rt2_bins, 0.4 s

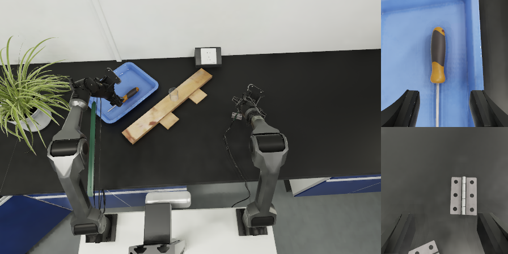R 492 -355 52, 46 -34 -82, -61 -79 -2, 49. L 545 262 129, 48 -23 -85, -71 -67 -22, 46. Camera -83 -50 968, 47 -2 -88, -4 -100 0

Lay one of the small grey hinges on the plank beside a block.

0 122 122 130 129 121 118 126 128 128 128 128 128 128 133
